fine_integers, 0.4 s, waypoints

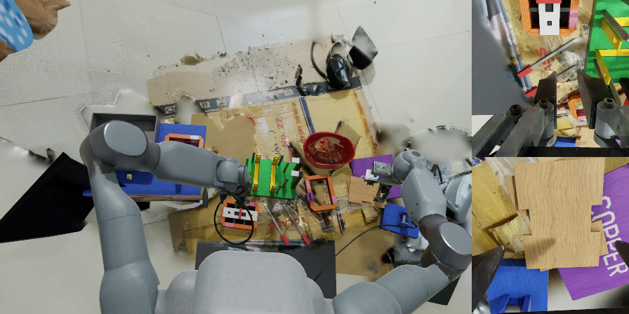R 455 -521 118, 0 0 -100, 99 -15 0, 100. L 357 -17 240, -1 -26 -97, 100 -4 0, 19. Camera 71 31 1518, 33 1 -95, 6 -100 1
45500,-52083,11778,-23845,-20452,82,10023,35719,-1697,23971,21287,20432,-2835,1893

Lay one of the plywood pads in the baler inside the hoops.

45810,-51943,10926,-23819,-20468,9,10060,35912,-1584,23955,21276,20417,-2801,1932
